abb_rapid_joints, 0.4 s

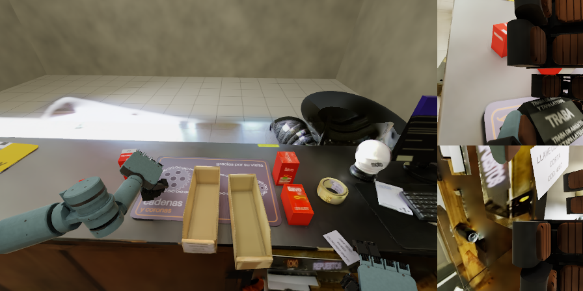R joints 83 -65 26 68 -106 -98 -59, 304 -426 16, 37 -26 -89, -66 60 -45, 67, tips -74 -66 113, -89 -142 119, -68 -158 116, -14 -81 62, 5 -92 53. L joints -149 -71 -18 104 12 -81 146, 511 262 139, -10 56 -82, 96 27 6, 23, tips -65 84 96, -86 147 115, -43 107 97, -12 83 61, 8 92 53. Torso joints 299. Base. Camera 53 -1 646, 81 0 -59, 0 -100 0
T_ROB_R: MoveAbsJ [82.6,-64.9,25.9,68.2,-106.0,-97.9,-58.8], vmax, fine, tool0;
T_ROB_R: g_MoveTo 66.9;
T_ROB_R: Set_thumb [-73.9,-66.3,113.2];
T_ROB_R: Set_index [-88.9,-142.1,118.9];
T_ROB_R: Set_middle [-67.6,-158.3,116.0];
T_ROB_R: Set_ring [-14.1,-81.5,61.6];
T_ROB_R: Set_little [5.5,-91.9,52.8];
T_ROB_L: MoveAbsJ [-149.4,-70.8,-18.1,104.2,12.5,-81.0,146.0], vmax, fine, tool0;
T_ROB_L: g_MoveTo 23.2;
T_ROB_L: Set_thumb [-65.5,83.8,96.2];
T_ROB_L: Set_index [-85.8,147.2,115.4];
T_ROB_L: Set_middle [-43.0,107.4,97.2];
T_ROB_L: Set_ring [-12.1,82.6,61.4];
T_ROB_L: Set_little [8.2,92.0,53.1];
Set_torso [299.1];
Set_base [0.0,0.0,0.0];

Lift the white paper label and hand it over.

T_ROB_R: MoveAbsJ [90.4,-66.3,21.6,44.1,-110.8,-104.6,-42.1], vmax, fine, tool0;
T_ROB_R: g_MoveTo 75.7;
T_ROB_R: Set_thumb [-74.0,-65.7,113.6];
T_ROB_R: Set_index [-90.9,-145.9,118.9];
T_ROB_R: Set_middle [-69.5,-162.1,115.7];
T_ROB_R: Set_little [5.5,-91.8,52.8];
T_ROB_L: MoveAbsJ [-144.4,-58.0,-16.1,100.9,20.1,-68.4,135.8], vmax, fine, tool0;
T_ROB_L: g_MoveTo 17.9;
T_ROB_L: Set_thumb [-64.9,84.0,95.7];
T_ROB_L: Set_index [-85.7,147.0,115.4];
T_ROB_L: Set_middle [-43.0,107.1,97.0];
T_ROB_L: Set_ring [-12.1,82.4,61.0];
T_ROB_L: Set_little [8.2,92.2,53.7];
Set_base [0.0,0.0,-0.1];
